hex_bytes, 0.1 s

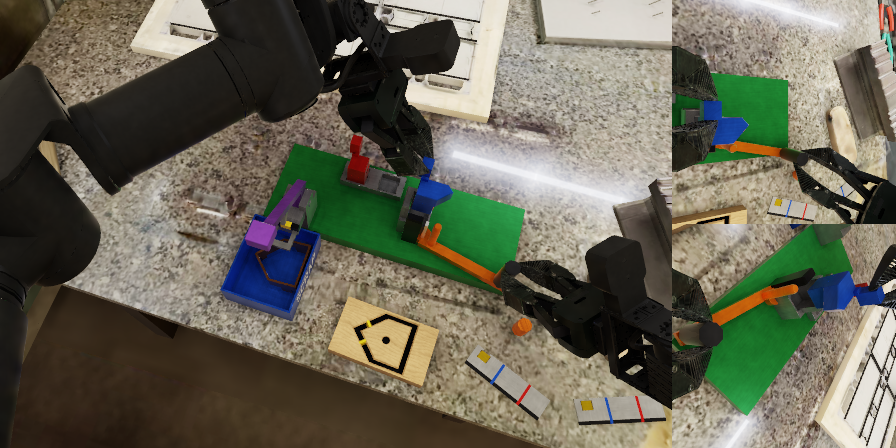R 255 703 254, -36 67 64, 87 0 49, 22. L 122 618 386, 55 82 -18, -32 1 -95, 18. Camera 796, 0 90 43, 100 0 0

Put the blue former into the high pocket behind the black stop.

800800800800800800FFF7C87FE829800800800FFF
